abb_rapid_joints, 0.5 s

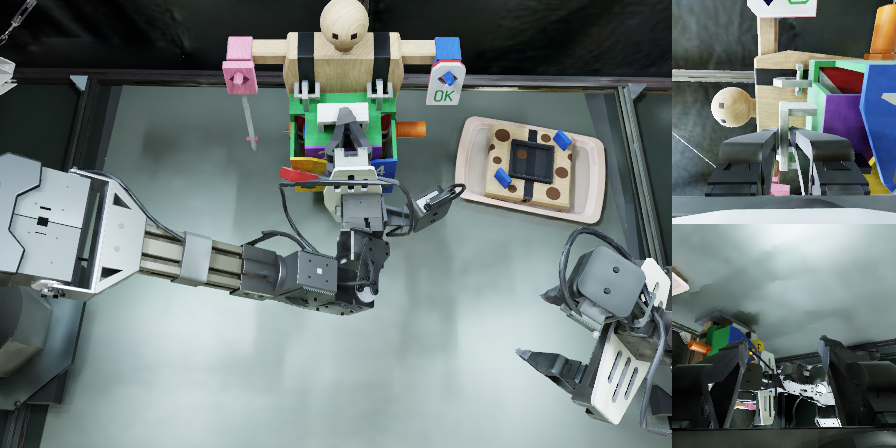R joints 29 -31 45 -40 60 76, -25 -184 202, 32 56 -77, -87 49 0, 60. L joints 1 35 2 91 90 -38, 227 20 202, 100 1 3, 3 -2 -100, 8. Camera -176 27 808, 40 0 -92, 2 -100 0
T_ROB_R: MoveAbsJ [29.0,-30.9,44.9,-40.3,59.5,75.9], vmax, fine, tool0;
T_ROB_R: g_MoveTo 60.2;
T_ROB_L: MoveAbsJ [1.4,34.9,1.8,91.0,90.2,-37.8], vmax, fine, tool0;
T_ROB_L: g_MoveTo 7.9;

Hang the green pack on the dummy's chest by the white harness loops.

T_ROB_R: g_MoveTo 60.4;
T_ROB_L: MoveAbsJ [1.4,36.9,2.0,91.0,90.1,-38.7], vmax, fine, tool0;
T_ROB_L: g_MoveTo 0.0;
